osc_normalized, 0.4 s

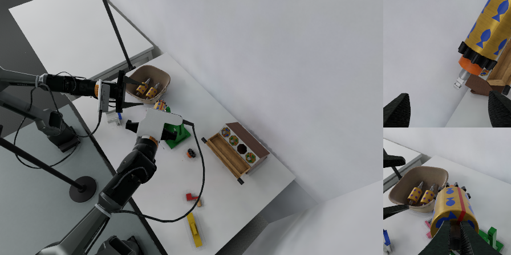R 314 -77 337, 57 70 -43, 68 -70 -23, 12. L 329 57 313, 76 -64 -12, -58 -58 -57, 66. Camera 187 -437 902, 30 41 -86, 80 -60 -1

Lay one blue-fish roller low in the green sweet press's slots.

[0.059, -0.103, 0.119, -0.292, -0.388, 0.000, 1.00, 0.110, -0.060, 0.120, -0.524, 0.520, 0.264, -0.41]
